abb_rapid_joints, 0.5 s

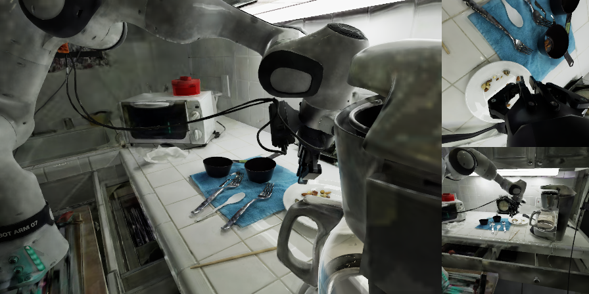R joints -20 36 -17 -85 30 111 -9, 613 -308 61, 10 31 -94, 59 75 31, 22. Camera 162 -696 374, 47 81 -36, 85 -52 -7
MoveAbsJ [-19.6,35.8,-17.0,-85.1,29.8,111.3,-8.9], vmax, fine, tool0;
g_MoveTo 21.9;

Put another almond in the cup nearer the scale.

MoveAbsJ [-20.7,38.7,-16.6,-80.1,29.4,107.8,-8.7], vmax, fine, tool0;
g_MoveTo 22.4;
